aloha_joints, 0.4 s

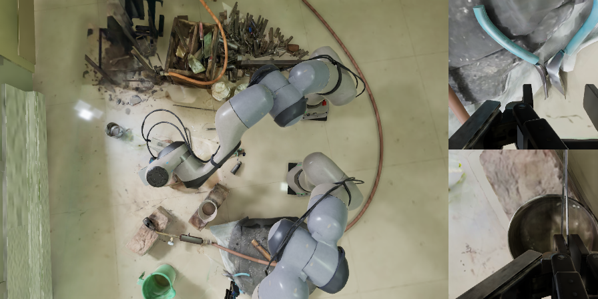R joints 30 50 6 -62 -23 115 -34, 690 173 161, 21 -19 -96, -94 21 -25, 9. L joints 46 40 17 -87 -18 110 91, 344 742 91, -5 -28 -96, 37 89 -28, 47. Camera 408 217 1141, 1 -12 -99, -100 -7 0
[0.800, 0.705, 0.292, -1.525, -0.318, 1.912, 1.589, 0.54, 0.523, 0.877, 0.106, -1.078, -0.395, 2.007, -0.587, 0.10]

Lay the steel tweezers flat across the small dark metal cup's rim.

[0.800, 0.705, 0.292, -1.525, -0.318, 1.912, 1.589, 0.54, 0.523, 0.883, 0.100, -1.073, -0.417, 2.026, -0.577, 0.00]
